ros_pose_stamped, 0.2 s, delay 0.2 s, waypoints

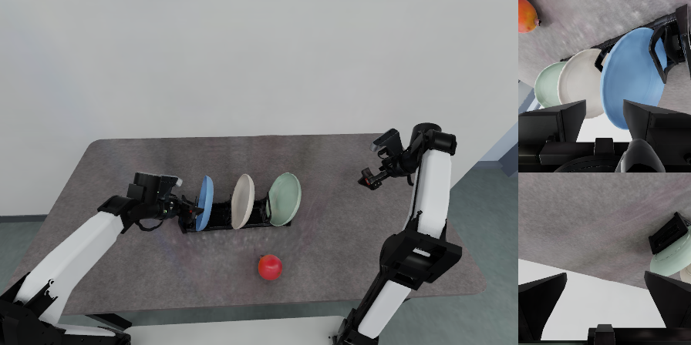R 403 -418 262, 45 23 -86, -47 88 -1, 92. L 346 121 195, 43 -57 -70, 55 78 -30, 44. Camera -71 -45 834, 65 -4 -75, -4 -100 1
right_pose: {position: {x: 0.4033, y: -0.4183, z: 0.2623}, orientation: {x: -0.238, y: 0.935, z: 0.058, w: 0.258}}
right_gripper: {position: 0.0924}
left_pose: {position: {x: 0.3460, y: 0.1211, z: 0.1949}, orientation: {x: 0.224, y: 0.895, z: -0.243, w: 0.299}}
left_gripper: {position: 0.0444}

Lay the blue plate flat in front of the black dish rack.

right_pose: {position: {x: 0.4101, y: -0.4261, z: 0.2573}, orientation: {x: -0.238, y: 0.937, z: 0.058, w: 0.248}}
left_pose: {position: {x: 0.3492, y: 0.1211, z: 0.1912}, orientation: {x: 0.221, y: 0.894, z: -0.247, w: 0.301}}
left_gripper: {position: 0.0437}
